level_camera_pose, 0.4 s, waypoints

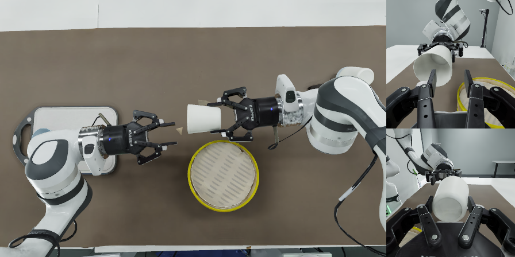R 35 635 89, -99 4 -12, -12 2 99, 67. L -64 625 49, 99 0 11, 11 0 -99, 45. Camera 896, -2 99 10, 100 2 0
R509659272401504488488502599067 L484656262599500511511500401045

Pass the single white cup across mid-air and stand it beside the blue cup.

R508657274401500489489501599027
